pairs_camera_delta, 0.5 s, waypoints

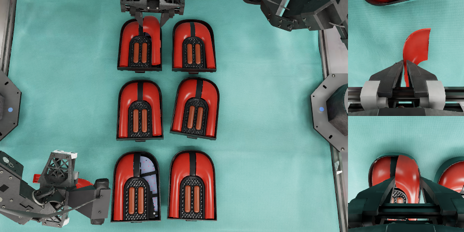R -59 -247 813, -10 33 94, 100 2 10, 43. L -237 148 721, 3 -2 100, -13 99 2, 4. Camera 791, 1 -23 -97

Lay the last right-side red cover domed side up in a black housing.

R: position x=-1 y=-2 z=-4 rotation rx=+0.4 ry=-0.6 rz=+0.2 grip=-43 | L: position x=+0 y=+0 z=+0 rotation rx=+0.1 ry=+0.0 rz=+0.1 grip=-4
